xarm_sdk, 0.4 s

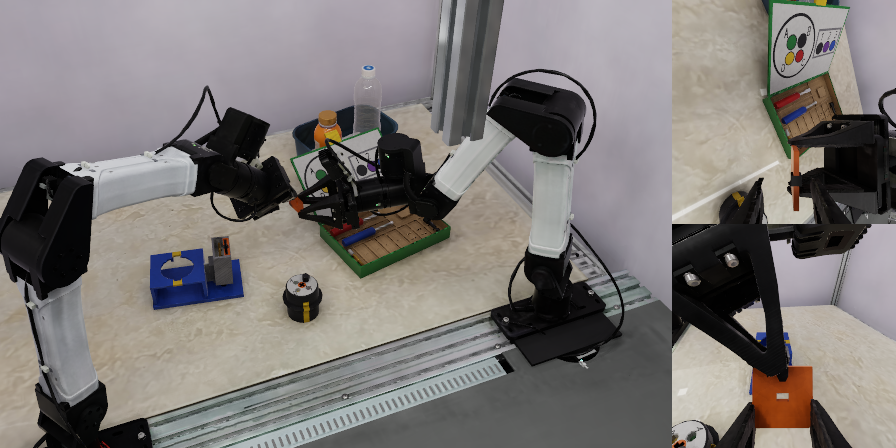R 264 -41 155, 26 96 -13, 97 -25 5, 39. L 263 -4 183, 38 -61 -70, -22 -79 57, 32. Camera -643 245 909, 72 -27 -64, -36 -93 -1
right.set_servo_cartesian([264.1, -41.4, 154.8, 156.9, -82.1, 98.2])
right.set_gripper_position(354)
left.set_servo_cartesian([262.6, -3.9, 183.5, 140.6, -25.7, 4.2])
left.set_gripper_position(287)

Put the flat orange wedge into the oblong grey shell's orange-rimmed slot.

right.set_servo_cartesian([264.1, -41.4, 154.5, 156.9, -82.1, 98.2])
right.set_gripper_position(0)
left.set_servo_cartesian([271.0, -13.4, 181.5, 139.7, -26.0, 4.7])
left.set_gripper_position(282)
